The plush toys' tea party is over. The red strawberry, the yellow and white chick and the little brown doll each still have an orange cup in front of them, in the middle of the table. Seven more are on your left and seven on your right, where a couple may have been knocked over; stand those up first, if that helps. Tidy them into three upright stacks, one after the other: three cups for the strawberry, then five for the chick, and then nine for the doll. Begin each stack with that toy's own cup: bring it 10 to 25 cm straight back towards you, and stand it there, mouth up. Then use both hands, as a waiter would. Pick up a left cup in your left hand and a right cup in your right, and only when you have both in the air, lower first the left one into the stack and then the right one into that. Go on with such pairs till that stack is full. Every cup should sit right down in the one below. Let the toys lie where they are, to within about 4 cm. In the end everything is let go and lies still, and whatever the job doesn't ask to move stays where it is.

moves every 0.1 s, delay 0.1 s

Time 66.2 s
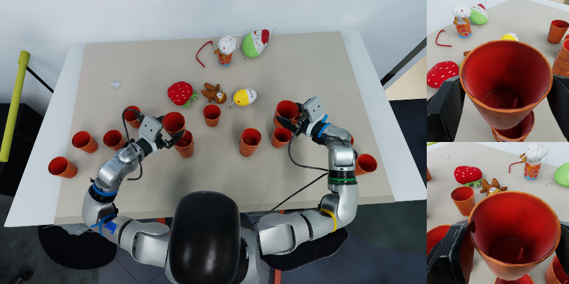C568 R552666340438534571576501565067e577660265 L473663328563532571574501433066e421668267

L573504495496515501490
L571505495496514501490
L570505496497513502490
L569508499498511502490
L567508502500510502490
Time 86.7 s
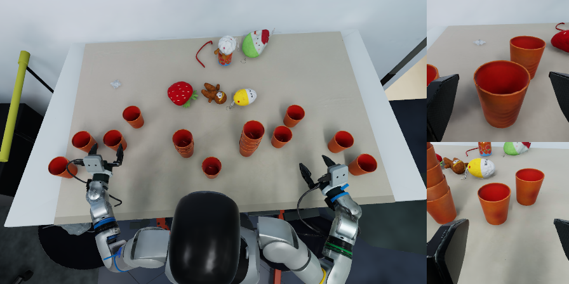C568 R578687306475526593597502526080e568674224 L408695325500510600600499500081e428688239

R571511488500540499500
R574512487499539500500
R577512488498539500500
R570513489497535500500
R562513490497530499500
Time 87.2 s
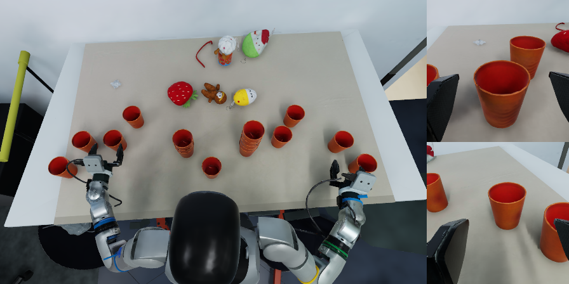C568 R609691304531524592594504467080e566680227 L408695325500510600600499500081e428688239

R544511491497521499500
R530509492497514499500
R514505495498507499500
R507501497498503498500
R502499498
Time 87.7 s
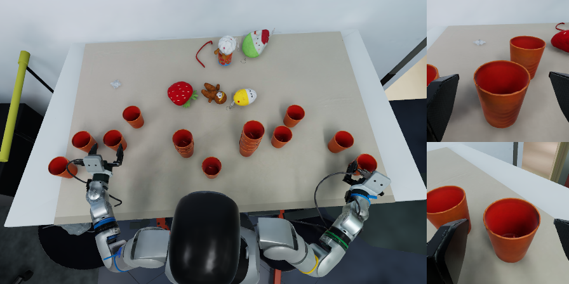C568 R624695302554525580583503444080e567682234 L408695325500510600600499500081e428688239

R501500499
hold
R502501501 L500502502
R503503503 L500504504
R507508506 L500509509
R509511510 L501513513
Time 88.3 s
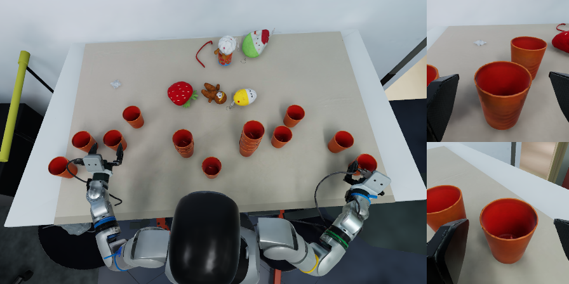C568 R625696303555526580582502443080e568682235 L407695326500509600600498500081e428688240

R511515512 L501518516
R511518513 L502521517
R510517511 L502520515
R509516509 L502518512
R506511505 L502513508
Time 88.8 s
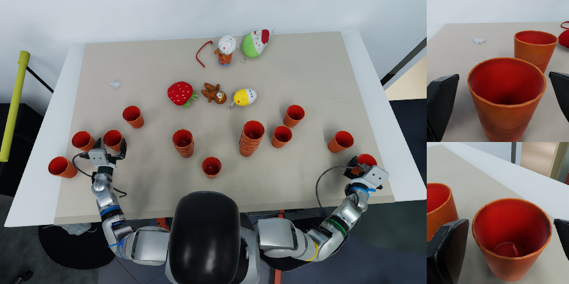C568 R630702309555525580582502443080e569683243 L407701333500509600600498500081e430690249

R504507504 L503510506
R501503502498499499474 L504506503499502501474
R500500502499499499474 L504503502500502500474
R500499502499499499486 L504501501500502500485
R500498501499499499489 L503501502500501500490
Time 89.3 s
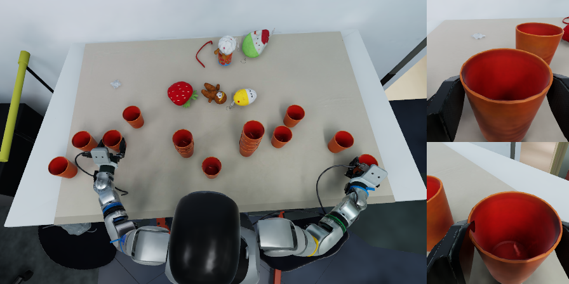C568 R631705310555526579582501443066e570683246 L407704334500510600600499500066e431690252

R500499501499499499489 L503501502500501500490
R499498502500499499489 L503501502500501500490
R498494502500498499490 L504496500
R497488501500497500490 L505492499499502500490
R485477502500490500490 L514481493500508500490
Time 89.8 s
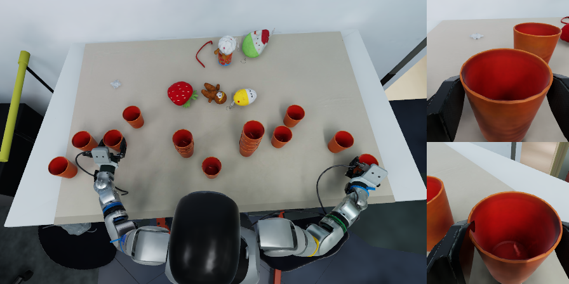C568 R631704310554526580583500444066e570682245 L408704335502510599600499498066e430690251

R475465503501483501490 L521470487501512499490
R457457507502473501490 L538460478502521499490
R445454510503466501490 L551456473503527498490
R435459510503462501490 L561459470503530498490
R432463510503461501490 L565463468503530498490
